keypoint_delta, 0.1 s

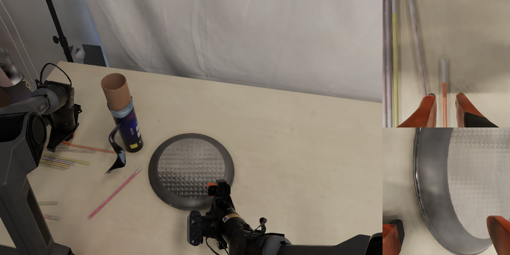R 55 686 261, -24 71 66, -3 -68 73, 80. L -389 689 470, -27 96 5, 20 1 98, 15. Camera 725, 0 80 60, 100 0 0

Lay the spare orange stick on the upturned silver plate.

R501495501500501504502491507 L500507498498499497500500506
